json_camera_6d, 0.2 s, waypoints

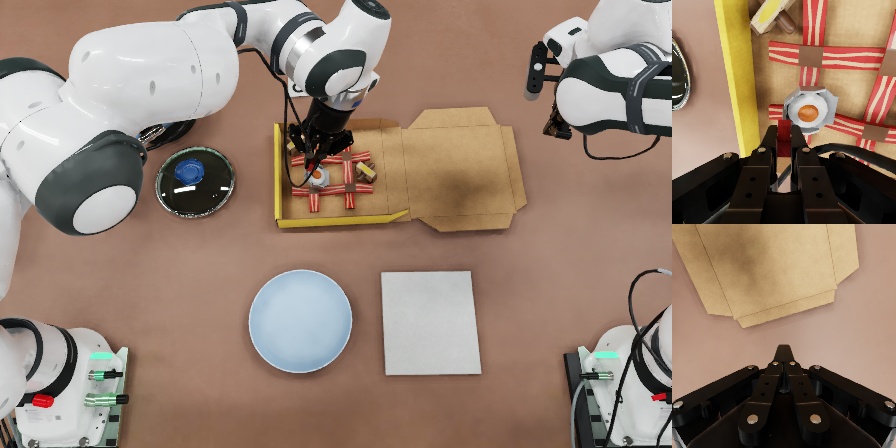R 403 -177 981, 3 35 94, 24 -91 33, 0. L -50 -126 1055, -29 58 76, 95 6 31, 13. Camera 1032, -1 -36 -93
{"right": {"position": [0.403, -0.177, 0.981], "rotation": [-0.971, -0.212, 0.107, 0.236, -0.913, 0.331], "gripper": 0.000}, "left": {"position": [-0.050, -0.126, 1.055], "rotation": [-0.129, -0.812, 0.569, 0.949, 0.065, 0.308], "gripper": 0.013}}

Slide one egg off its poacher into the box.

{"right": {"position": [0.403, -0.177, 0.981], "rotation": [-0.971, -0.212, 0.107, 0.236, -0.913, 0.332], "gripper": 0.000}, "left": {"position": [-0.052, -0.136, 1.058], "rotation": [-0.140, -0.828, 0.543, 0.917, 0.099, 0.387], "gripper": 0.000}}
